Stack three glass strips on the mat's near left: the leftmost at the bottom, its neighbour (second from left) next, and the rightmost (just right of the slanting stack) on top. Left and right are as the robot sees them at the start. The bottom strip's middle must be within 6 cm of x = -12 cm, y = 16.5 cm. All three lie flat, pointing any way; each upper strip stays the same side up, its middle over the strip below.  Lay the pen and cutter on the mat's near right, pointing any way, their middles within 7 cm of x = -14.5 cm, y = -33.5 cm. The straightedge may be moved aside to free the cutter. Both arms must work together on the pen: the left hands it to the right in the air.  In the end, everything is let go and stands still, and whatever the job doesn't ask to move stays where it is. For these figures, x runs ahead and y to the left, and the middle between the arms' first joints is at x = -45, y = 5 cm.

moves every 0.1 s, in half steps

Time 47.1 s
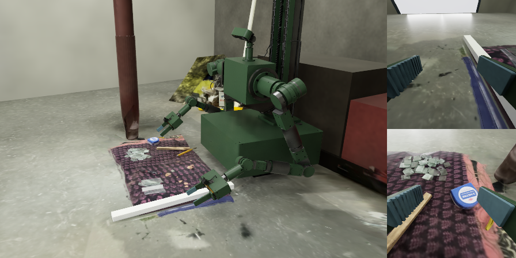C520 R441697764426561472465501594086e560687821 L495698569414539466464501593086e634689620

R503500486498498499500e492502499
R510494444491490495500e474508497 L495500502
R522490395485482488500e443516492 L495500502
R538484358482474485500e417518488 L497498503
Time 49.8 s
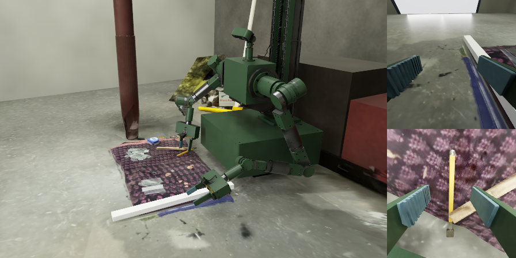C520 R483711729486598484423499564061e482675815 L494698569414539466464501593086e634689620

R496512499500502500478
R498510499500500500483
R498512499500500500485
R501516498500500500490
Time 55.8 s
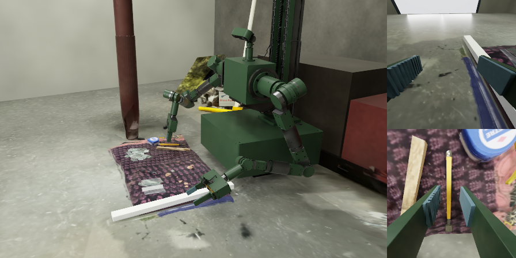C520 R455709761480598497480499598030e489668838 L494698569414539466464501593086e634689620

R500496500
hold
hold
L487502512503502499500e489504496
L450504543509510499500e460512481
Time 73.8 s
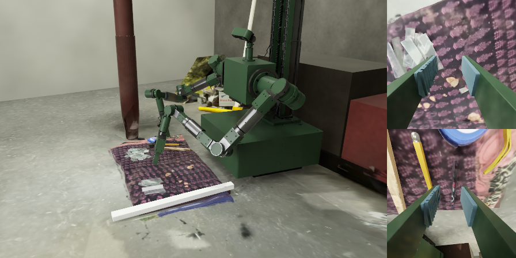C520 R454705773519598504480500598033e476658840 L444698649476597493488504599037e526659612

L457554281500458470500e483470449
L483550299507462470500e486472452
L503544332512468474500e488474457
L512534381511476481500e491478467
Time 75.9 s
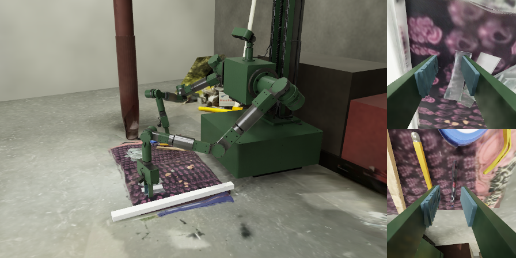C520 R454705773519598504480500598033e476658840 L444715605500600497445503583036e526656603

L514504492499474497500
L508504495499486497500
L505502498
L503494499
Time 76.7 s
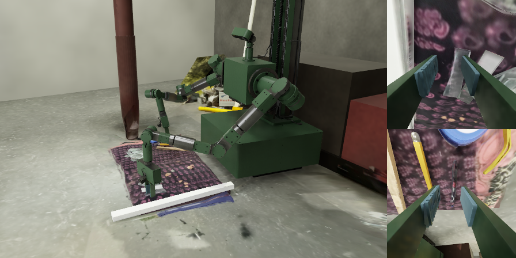C520 R454705773519598504480500598033e476658840 L445715605502600499440502580036e526656603

L494496504
L494498504502504501500e498494489
L492496505504506501500e499494487
L492496504503506503500
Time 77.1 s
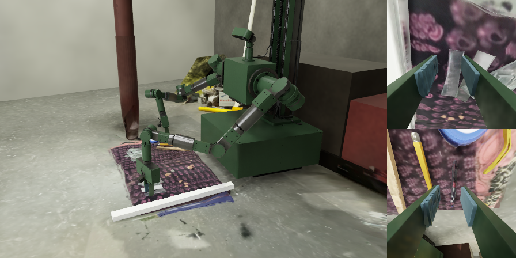C520 R454705773519598504480500598033e476658840 L444714606500600501443500582036e525655601

L492496505503506503500
L494498504
hold
hold
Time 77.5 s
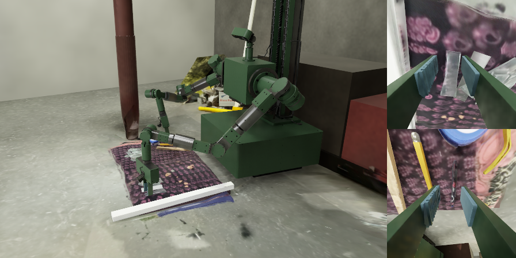C520 R454705773519598504480500598033e476658840 L443713606499600502444498583036e525655601

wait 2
L497506501500504500500
L493514502498510499500
L493516502498510499500
L494514500498506499500
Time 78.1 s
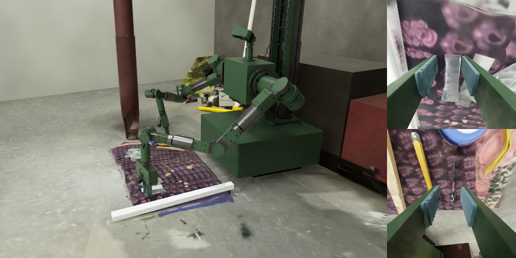C520 R454705773519598504480500598033e476658840 L442716606500600501449499586036e524654601

L496514500
L498512499
L500506500500500500475
L500504500502500501476
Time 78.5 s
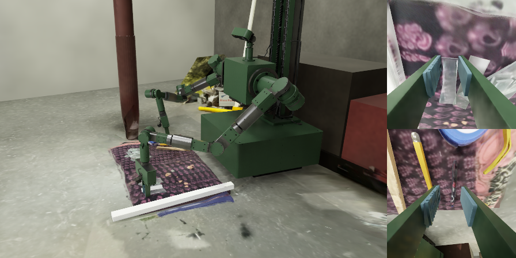C520 R454705773519598504480500598033e476658840 L440716607499600501451499587026e524653602

L501502498500500500487
L502502501498500499487
L502502501498500499487
L503496497500512500490
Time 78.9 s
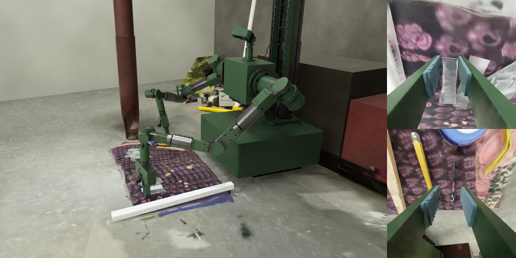C520 R454705773519598504480500598033e476658840 L440716607499600501452499588026e524653601

L504492495501524498490
L503486493500524500490
L502480494500518500490
L501480496500508500490
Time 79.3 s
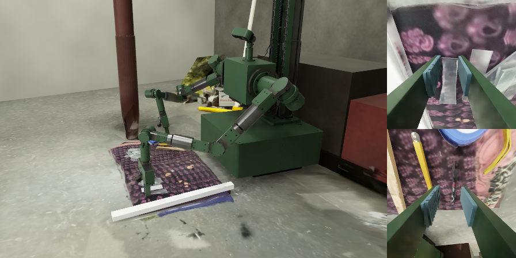C520 R454705773519598504480500598033e476658840 L442714606500600501465499594026e524653599

L500480500
L500478500
L500478500
L500488500
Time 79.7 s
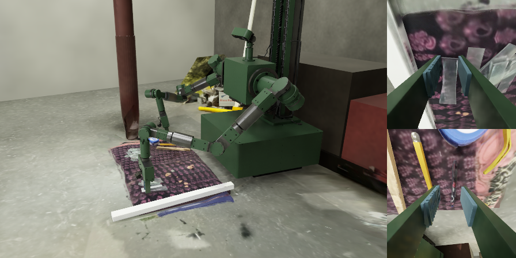C520 R454705773519598504480500598033e476658840 L442710606500600501466499594026e524652599

hold
hold
hold
L502498501e501502496
L507494509499500502490e508508490
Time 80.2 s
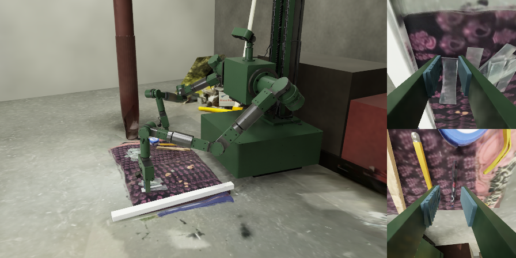C520 R454705773519598504480500598033e476658840 L442709606499600501466499594026e524653598

L518490521498500506490e519518484
L531490537498500506490e528528476
L551496551498502506490e535532470
L570498564499504504490e540536466
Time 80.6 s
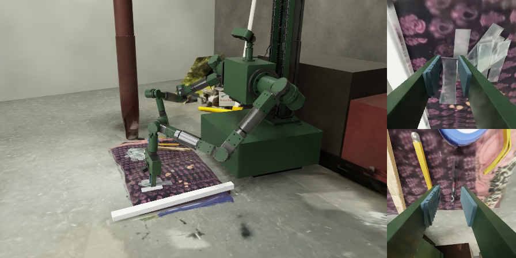C520 R454705773519598504480500598033e476658840 L449707616494600500466498594026e530658593

L594506575502508501490e545536465
L612510582503512497490e547536466
L626514579505512493490e546532468
L629514571505512493490e545528472
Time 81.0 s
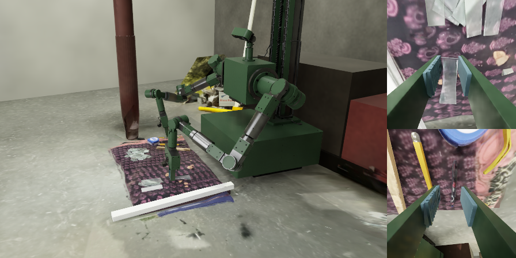C520 R454705773519598504480500598033e476658840 L473708632496600503473496596026e539665586

L619512559503512493490e539524476
L597508543503510493490e530516483
L560504522502506494490e519510490
L525504507e508504496
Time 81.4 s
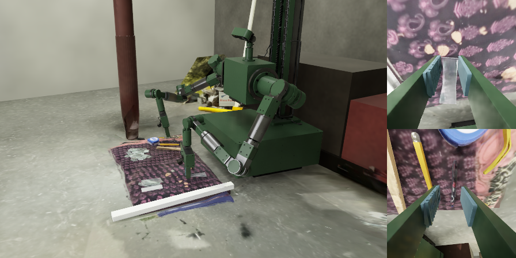C520 R454705773519598504480500598033e476658840 L490709640501600505479496598026e544668583

L506502502
hold
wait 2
L504510501
L504520501
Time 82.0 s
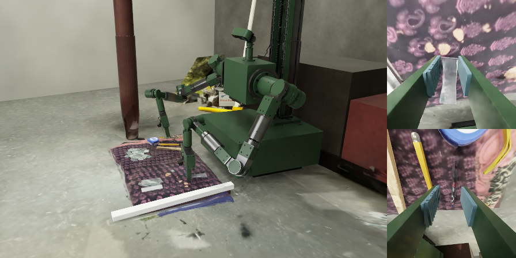C520 R454705773519598504480500598033e476658840 L490711640501600504478496598026e545669584

L504526500e526532527
L504526500e530536535
L507522505
L503516503
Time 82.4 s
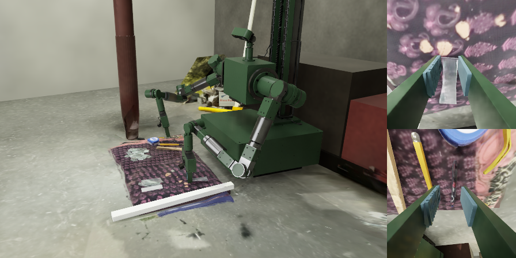C520 R454705773519598504480500598033e476658840 L491716640502600504478496598026e550673587

L499508502500502500514
L500502500500502500514e508510514
L500500500500500500506e508510514
hold
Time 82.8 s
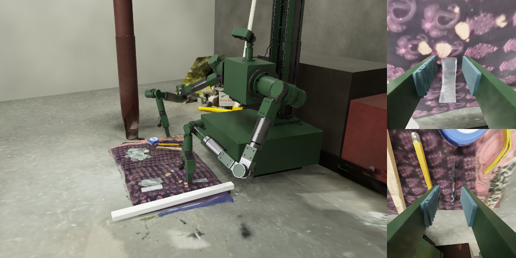C520 R454705773519598504480500598033e476658840 L491716640501600504479496598039e550675589

hold
hold
L500490500
L500482500
L500478500
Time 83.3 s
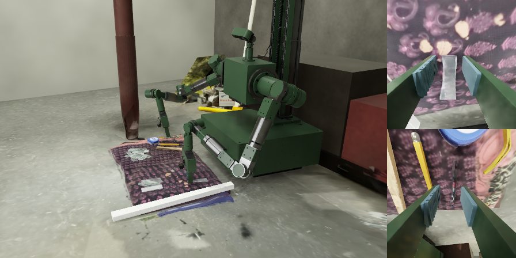C520 R454705773519598504480500598033e476658840 L492715640502600504479496598039e550674589

L500476500e499504515
L500476500e498504516
L499478502
L499488502
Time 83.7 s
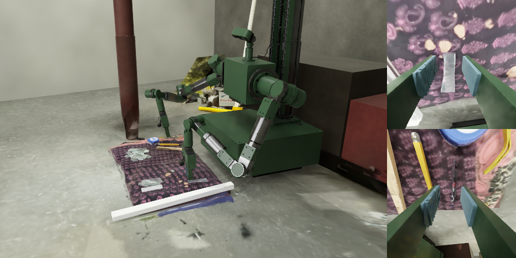C520 R454705773519598504480500598033e476658840 L492710640502600504479496598039e549674591

hold
hold
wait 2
L488500493e496498499
L456502475497498501500e483488500
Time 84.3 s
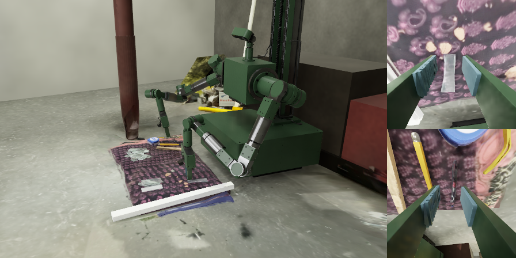C520 R454705773519598504480500598033e476658840 L489710639502600504478497598039e547673592

L417502452495496502500e465474502
L390498435492496504500e449462505
L381494424493496502500e444454507
L388492422496496500500e443452509
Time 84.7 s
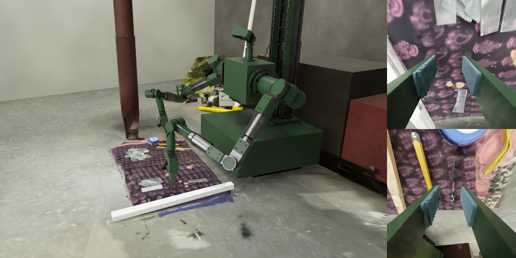C520 R454705773519598504480500598033e476658840 L468710624501600499476501597039e538666592

L405490428496496500500e450454507
L431490444e461462507
L459492466e477476504
L483496487e490490503
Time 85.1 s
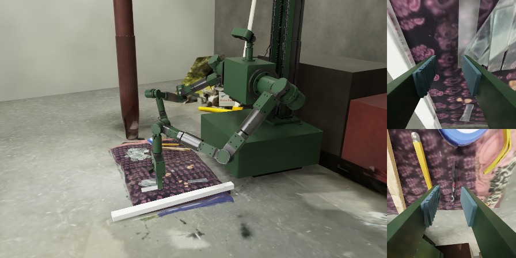C520 R454705773519598504480500598033e476658840 L455709614501600497475503597039e531659593

hold
hold
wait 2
L491500501
L480502501502500501500
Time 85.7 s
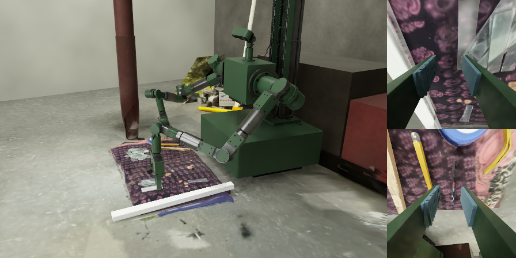C520 R454705773519598504480500598033e476658840 L454709614501600497475503597039e530659594

L476500502504498501500
L476500502504498501500
L476500502504500501500
L476500502504500500500
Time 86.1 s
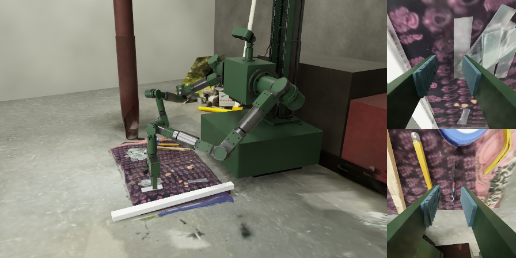C520 R454705773519598504480500598033e476658840 L449709614500600500474500597039e527656595

L476500502504498500500
L475500504504498501500
L475500504
L476500502504500501500
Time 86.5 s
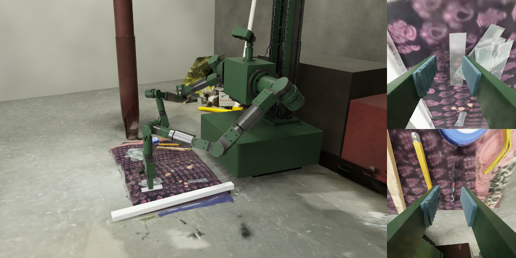C520 R454705773519598504480500598033e476658840 L443710615500600503473497596039e524652597

L476498502
L476500502504498501500
L484500503
L487500500
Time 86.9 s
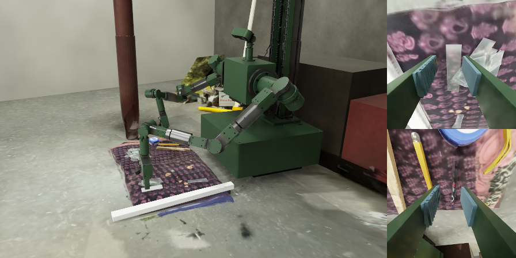C520 R454705773519598504480500598033e476658840 L439710615499600505472495596039e521649598

L487500501504500501500
L487498501
L491500501
L491500501
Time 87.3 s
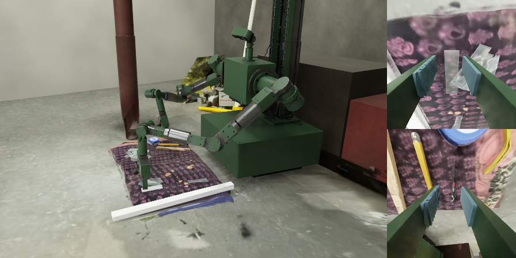C520 R454705773519598504480500598033e476658840 L437710615498600506472493596039e520647598

L491500501
L489500500502500501500
L489500502
L491500501
